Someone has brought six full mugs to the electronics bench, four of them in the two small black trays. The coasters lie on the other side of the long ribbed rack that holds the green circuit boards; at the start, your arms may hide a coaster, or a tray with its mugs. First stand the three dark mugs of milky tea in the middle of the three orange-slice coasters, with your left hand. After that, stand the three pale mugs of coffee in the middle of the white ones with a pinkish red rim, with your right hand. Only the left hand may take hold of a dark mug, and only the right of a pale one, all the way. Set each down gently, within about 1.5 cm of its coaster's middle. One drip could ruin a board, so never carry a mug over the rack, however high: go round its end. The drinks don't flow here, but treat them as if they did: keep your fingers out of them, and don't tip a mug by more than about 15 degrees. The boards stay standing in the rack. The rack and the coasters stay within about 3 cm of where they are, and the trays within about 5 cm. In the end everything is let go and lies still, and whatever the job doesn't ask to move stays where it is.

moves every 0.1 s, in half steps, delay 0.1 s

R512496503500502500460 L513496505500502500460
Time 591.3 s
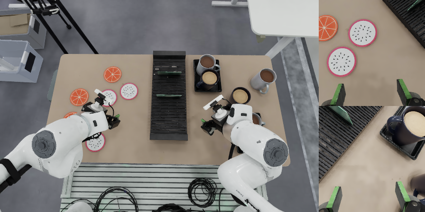C573 R552683295480584551577481561082e601575170 L442683300520586547584510446082e394574175

R525492503498506500460 L525494507500506500460
R557482510496512500463 L559484520498512500463
R580474513496516500472 L582480529496516498473
R604468529496520500481 L605474539496522498483
R611468536494522503490 L613476542496524498492
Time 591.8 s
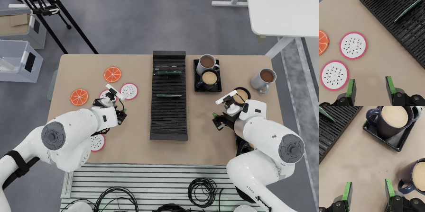C573 R565679298485585551583483553047e603575168 L455679304525586544578509438046e397575181

R607474557492522503500 L619484543496524498500
R598478570492522503500 L619490543496526498500
R593486576494524501500 L620498545496526498500
R597486574494524503500 L621498543496524498500
R608484552494518503500 L623498543496522500500
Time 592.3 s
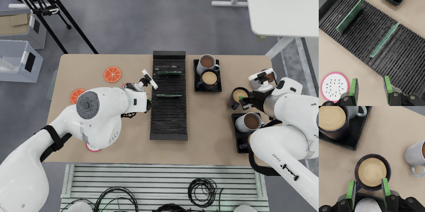C573 R592673313493587549593488534042e604575174 L486676314535587535562507422042e408578198

R615482540494514503500 L621500543496522500500
R607484518494494503500 L620502545494516501500
R591486508492474505500 L622500545494512499500
R580488497493458507500 L621498543494508501500
R578486493492452505500 L616500543494504501500
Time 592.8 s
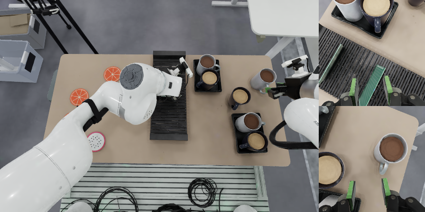C573 R619669320490589544591491540042e607575181 L517677324540588526549503413042e422590215

R577488483492448505500 L601500541494502501500
R584488481492446505500 L591500536496504500500
R588488474492448503500 L559498524
R583488473492450501500 L538498514498502502500
R552490480494464501500 L513498505
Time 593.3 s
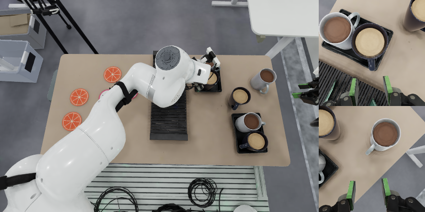C573 R641666314471592527563497578042e610577190 L539677332540589521546500411042e435606227

R535494488496476502500 L504498502
R511498495498490500500
hold
hold
hold
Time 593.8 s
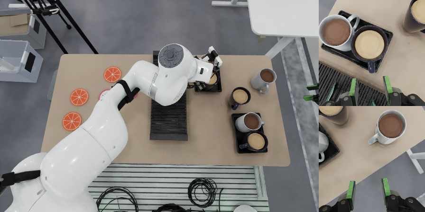C573 R648665311467592520551499586042e611578196 L540677333540589521546500411042e436608228

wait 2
L504512504
L511526505
L525558511500498500500
L534580516
L534576516
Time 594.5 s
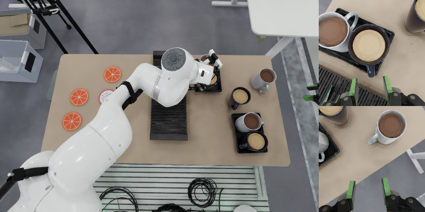C573 R648665311467592520551499586042e611578195 L543685333539590521547500412042e438611230

L526558515500498498500
L513528511
L509518507
L507508505500500500460
L504502504500500500460
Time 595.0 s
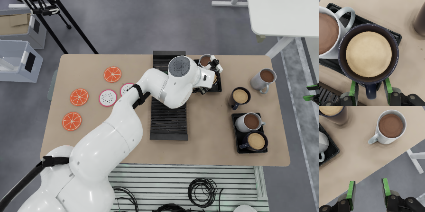C573 R648665311467592520551499586042e611578195 L548696336540589521547499412040e443621233

L502500504500500500462
L500500502500500500471
L502502502500500500481
L502500502500500500484
L502500502500500500484
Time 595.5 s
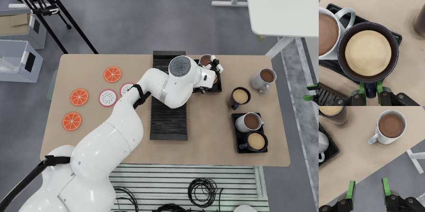C573 R648665311467592520551499586042e611578195 L548696336540589521547500412016e443622234

L502500502500500500484
hold
hold
hold
L500494500
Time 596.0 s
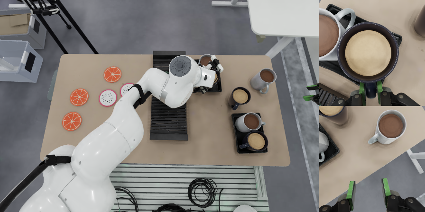C573 R648665311467592520551499586042e611578195 L548696336539589521547500412016e443622234

L500486500
L500466500
L500446500
L498434500
L498438498
L500458500
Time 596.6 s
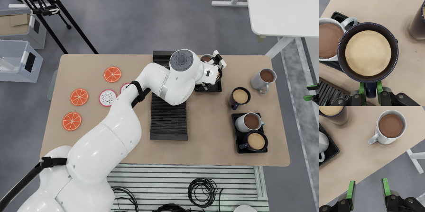C573 R648665311467592520551499586042e611578195 L548687336539590521547500412016e443620233

L500472500
L500486502
L500490502
L500492500
L500492500
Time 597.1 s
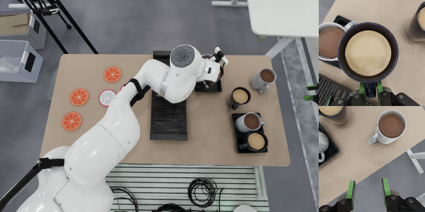C573 R648665311467592520551499586042e611578195 L548683336539590521547500412016e442619233

L500492500
L500494500
L500496500
hold
hold
hold
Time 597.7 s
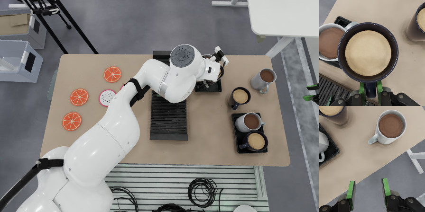C573 R648665311467592520551499586042e611578195 L548682336539590521547500412016e442618232

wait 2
L499500488
L495500476
L488500447500498500490
L482500428
L477500398500496500490
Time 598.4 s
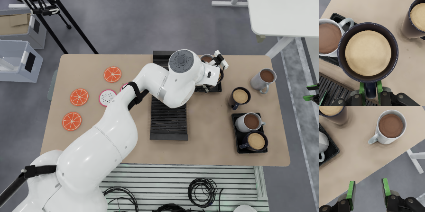C573 R648665311467592520551499586042e611578195 L547682329539590521548499412016e440611228

L473500386
L476502374502496500490
L482502371502494502490
L489502368502494502490
L494498370502494500490
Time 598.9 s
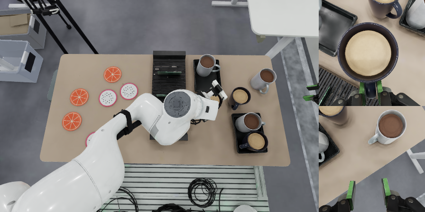C573 R648665311467592520551499586042e611578195 L542682298538590522551499414016e431591210

L496498374502494500490
L498500373
L492500374500496502490
L480498377500494500490
L451500385502490500490
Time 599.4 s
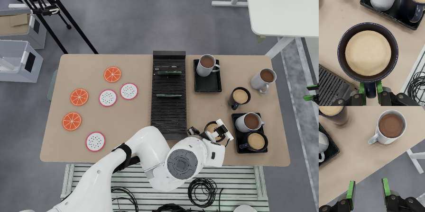C573 R648665311467592520551499586042e611578195 L542682263537590523554499416016e422582195

L435500390502488500490
L413502405502474500490
L404500418502460500490
L387500442504452502490
L378500455502450502490
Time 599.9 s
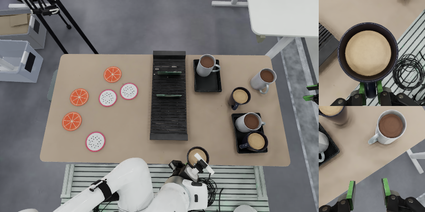C573 R648665311467592520551499586042e611578195 L522683237531590531573499431016e403575181

L371500476502450500490
L369500484502450500490
L373500500502450500490
L377500512502450502490
L385500537500452500490
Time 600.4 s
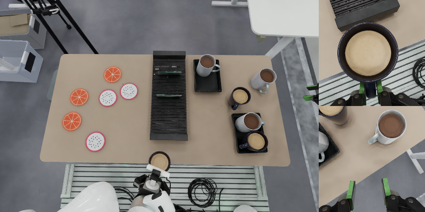C573 R648665311467592520551499586042e611578195 L489684232513590542596499472016e382576165

L389502555500454500490
L402500581500466500490
L410500597500478502490
L430498612502488500490
L443500621502490500490
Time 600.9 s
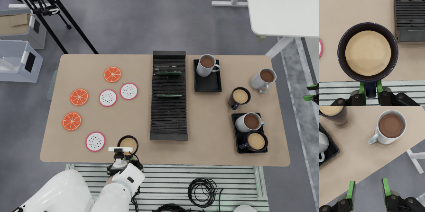C573 R648665311467592520551499586042e611578195 L462685250499590544600500504016e377579158

L464504629500490500490
L473502636500490502490
L479498637500492502490
L477498633500490502490
L477498633500490502490
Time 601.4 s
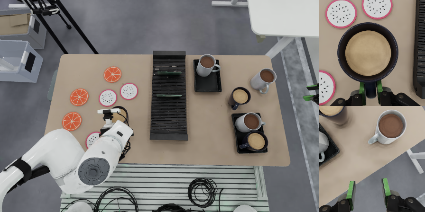C573 R648665311467592520551499586042e611578195 L452686283494590543599499514016e391575173

L475498636502490502490
L471500636500490500490
L466498633500490500490
L466500633500490502490
L466500631500492502490
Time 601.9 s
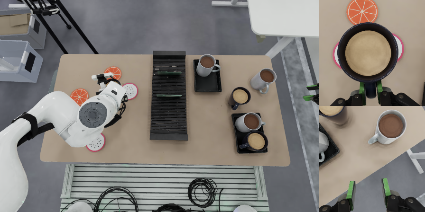C573 R648665311467592520551499586042e611578195 L444686317490590543597499524016e402577195

L466502625500492502490
L463500619500490500490
L472508592498492502490
L482516570
L492532539
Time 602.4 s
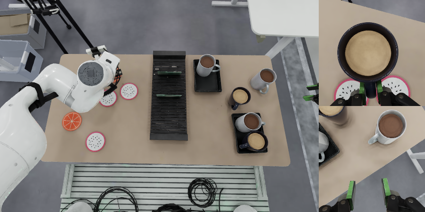C573 R648665311467592520551499586042e611578195 L436688345486590542595500531016e408584214

L494542523500498500490
L495536507
L496522504
L496508502
L496510502
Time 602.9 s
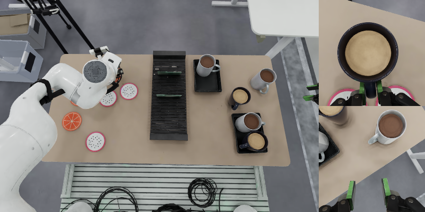C573 R648665311467592520551499586042e611578195 L436696348486590541595500532016e410588220

L498508502
L496508504
L496508504
L496506504
L496506504
L496506504
L498506504
L496506504
L498502500500500500526
L502498498500500500526
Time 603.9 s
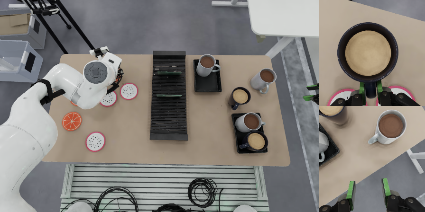C573 R648665311467592520551499586042e611578195 L436696348486590541595500532016e410588220

L500500498500500500526
L498500496500500502524
L496502496500500502514
L498502496500500500505
L498502496
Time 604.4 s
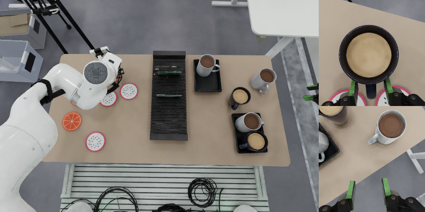C573 R648665311467592520551499586042e611578195 L436696348486590542595500532043e410588220

L498502496
hold
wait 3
L503488492
L504478485
L512446466
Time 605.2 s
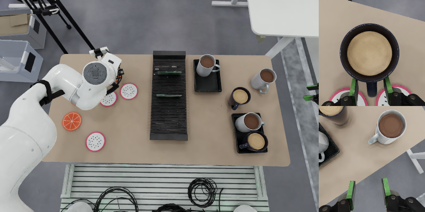C573 R648665311467592520551499586042e611578195 L436694347486590542595499532042e410587218

L519426454
L546420445500504502500
L568432444500510502500
L600466455502520502500
L611486466502524500500
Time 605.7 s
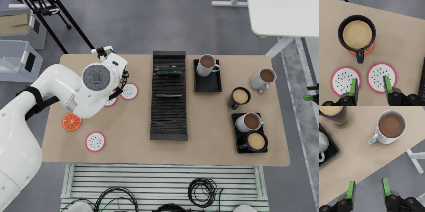C573 R648665311467592520551499586042e611578195 L448677335489589543597500526042e408581206

L620500473504528500500
L622500476504530500500
L624502476504530500500
L622502476504528502500
L622502478504528500500
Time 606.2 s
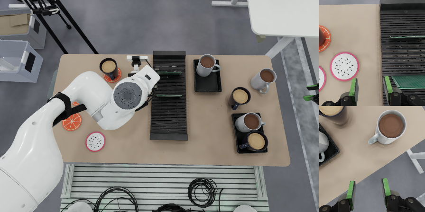C573 R648665311467592520551499586042e611578195 L480676326501588547600500499042e413582206

L624500478504530500500
L624500478504530500518
L624502476502528500518
L626502476502526500515
L624502478502526498506
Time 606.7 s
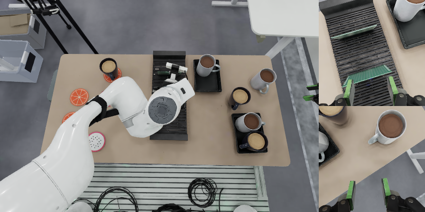C573 R648665311467592520551499586042e611578195 L513676318514587548596500472058e422586210

L626502476502526498500
L626502476502526498500
L626502478504526500500
L626502478502526500500
L626502476502526498500
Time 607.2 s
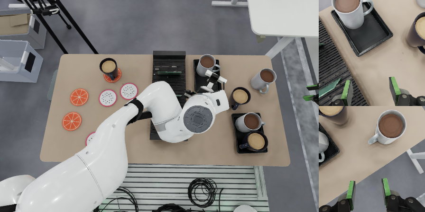C573 R648665311467592520551499586042e611578195 L546677311527585545586500449061e434596215

L626500478502526498500
L614502479502522498500
L605500482502520500500
L569500490502514500500
L544500497500508498500
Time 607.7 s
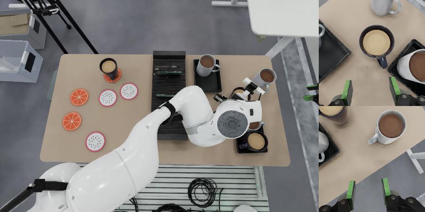C573 R648665311467592520551499586042e611578195 L575677304537584540573500432061e447610220

L514500502
L504500504
hold
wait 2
L503514506500502500506
L507526509500502500506
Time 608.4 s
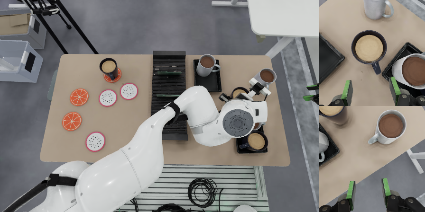C573 R648665311467592520551499586042e611578195 L578677304538584538571500430061e450615221

L518556520500504500500
L525578529500506500500
L525578527500504498491
L520562518502502498491
L511530507502500500493
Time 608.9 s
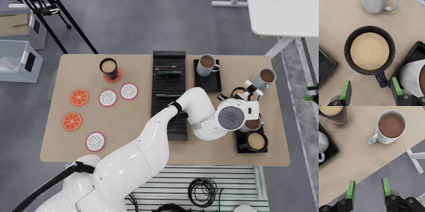C573 R648665311467592520551499586042e611578195 L582694308540584536569499427061e454627225

L504516504
L503506506500498500460
L503504506500498500460
L502500504500500500460
L502500500502500500460
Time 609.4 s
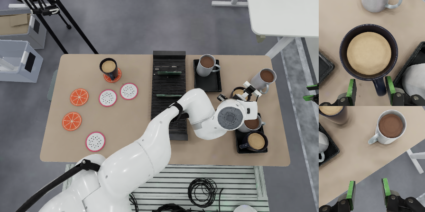C573 R648665311467592520551499586042e611578195 L583697309540584537569499427044e456631226

L500500500500500500461
L500500500500500500471
L500500502500500500481
L500500502500500500484
L500498502500500500484
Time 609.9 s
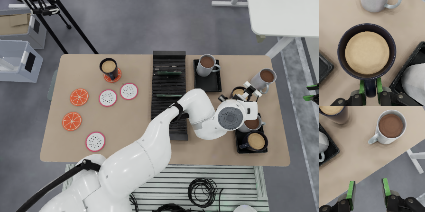C573 R648665311467592520551499586042e611578195 L583697309540584537569499427016e456631226

L500488500502500500484
L500478500
L500452500
L500430500
L502436500
L502458498
L504488498
